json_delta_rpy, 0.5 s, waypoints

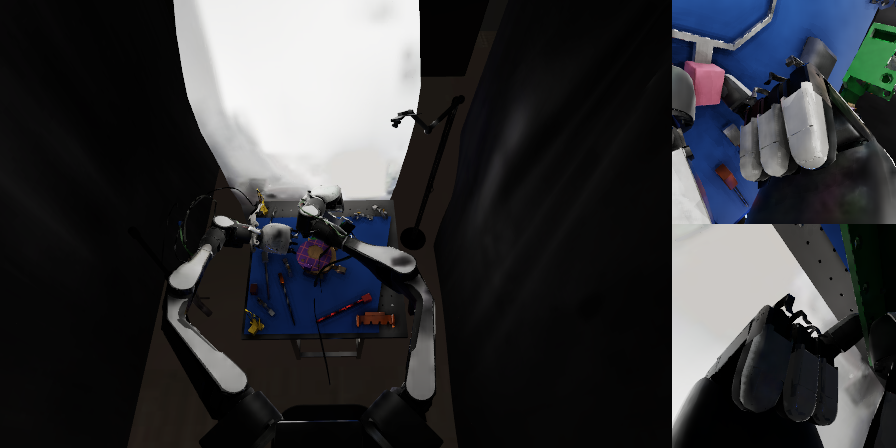R 572 8 98, 15 38 -91, -94 35 -1, 4, tips 47 88 63, 48 58 68, 27 75 4, 40 74 -11, 54 71 -26. L 527 165 12, -7 2 -100, -15 -99 -1, 21, tips 31 -98 70, 28 -53 73, 13 -73 13, 26 -76 -3, 41 -77 -15. Camera -139 -24 1206, 53 0 -85, 0 -100 0

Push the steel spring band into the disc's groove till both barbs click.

{"right": {"position": {"x": -0.8, "y": 2.3, "z": -0.1}, "rotation": {"roll": 0.3, "pitch": 0.3, "yaw": 0.4}, "grip": 0.00, "thumb": {"thumb_x": 0.0, "thumb_y": 0.1, "thumb_z": 0.0}, "index": {"index_x": 0.0, "index_y": -0.1, "index_z": 0.0}}, "left": {"position": {"x": -1.6, "y": -0.8, "z": 32.1}, "rotation": {"roll": -0.5, "pitch": 0.0, "yaw": 0.0}, "grip": 0.00, "middle": {"middle_x": 0.0, "middle_y": 0.0, "middle_z": -0.1}}}
